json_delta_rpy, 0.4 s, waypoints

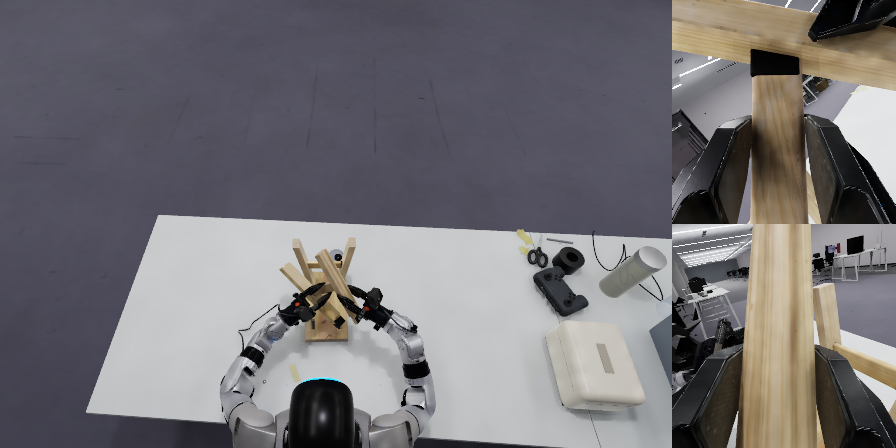R 355 -45 242, 52 85 8, 84 -50 -22, 34. L 372 6 220, 52 -79 33, -52 -60 -60, 28. Camera -97 -5 1207, 57 -1 -82, 2 -100 3

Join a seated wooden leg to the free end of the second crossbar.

{"right": {"position": {"x": -1.4, "y": 2.4, "z": -2.0}, "rotation": {"roll": -0.5, "pitch": 0.7, "yaw": 0.5}, "grip": 0.00}, "left": {"position": {"x": -4.7, "y": -5.6, "z": 8.2}, "rotation": {"roll": -0.6, "pitch": -1.1, "yaw": -1.0}, "grip": 0.00}}
